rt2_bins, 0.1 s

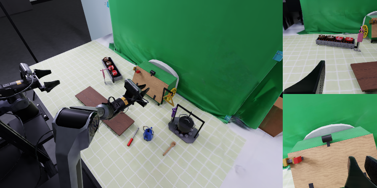R 493 -79 153, 100 2 -8, 1 -97 -23, 19. L 181 297 168, 98 1 -19, 1 -100 -3, 100. Camera 125 -444 698, 45 48 -75, 74 -68 0

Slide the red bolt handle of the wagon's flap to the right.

0 130 138 129 122 129 128 204 128 128 128 128 128 128 0
